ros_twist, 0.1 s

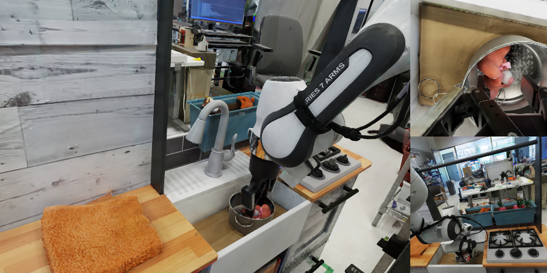R 636 -78 62, -2 -2 -100, -23 97 -2, 49. Camera 314 394 519, 69 -57 -44, -58 -80 13

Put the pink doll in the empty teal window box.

twist: {linear: {x: -0.001, y: -0.002, z: -0.006}, angular: {x: 0.00, y: 0.00, z: 0.00}}
gripper: {position: 0.050}
